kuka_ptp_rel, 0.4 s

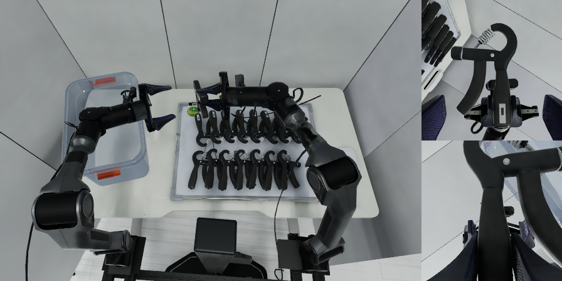R joints 25 111 -97 80 57 29, 397 51 339, 16 96 -22, -56 -9 -83, 27. L joints 8 88 -63 -84 63 -14, 381 154 326, 49 -83 -24, 54 7 84, 85. Camera -89 6 961, 47 2 -88, 3 -100 -1

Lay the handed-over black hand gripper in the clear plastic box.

R: PTP_REL {A1 -0.08, A2 0.28, A3 -0.22, A4 0.27, A5 0.31, A6 -0.10}
R: GRIP(0.0)
L: GRIP(84.0)
